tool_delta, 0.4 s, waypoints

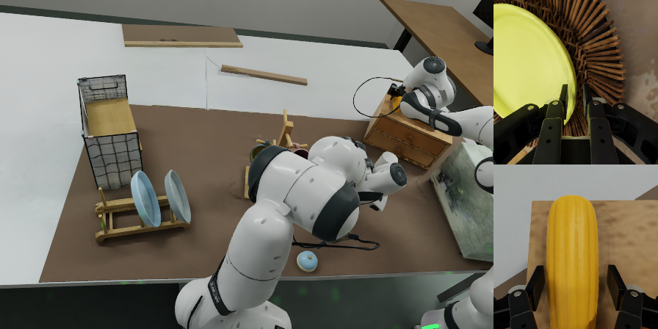R 829 768 1179, 27 81 52, 89 0 -46, 66. L 495 929 702, -13 93 35, 31 38 -88, 21. Camera 966, 14 74 66, 98 -18 0

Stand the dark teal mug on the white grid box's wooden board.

R500500490500500500501 L500498488500499500499
